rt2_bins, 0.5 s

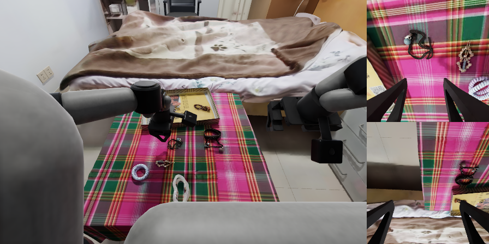R 348 -200 216, 32 -1 -95, 2 100 -1, 89. L 441 131 81, 6 -2 -100, -99 13 -7, 49. Base. Camera 64 62 528, 70 1 -72, 0 -100 -1

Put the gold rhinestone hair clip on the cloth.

0 128 128 128 128 128 128 2 86 137 115 129 138 132 114 128 128 128
